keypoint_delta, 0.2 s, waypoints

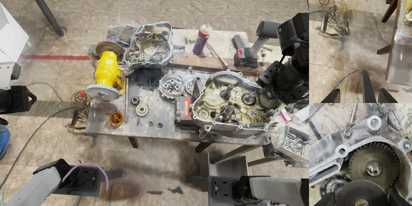R 349 466 214, 26 96 10, 65 -10 -76, 42. L -379 473 191, -4 91 40, 100 0 10, 30. Camera 723, 0 93 35, 100 0 0

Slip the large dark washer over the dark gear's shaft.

R510492488529491489475502554 L500500500505500500496500500
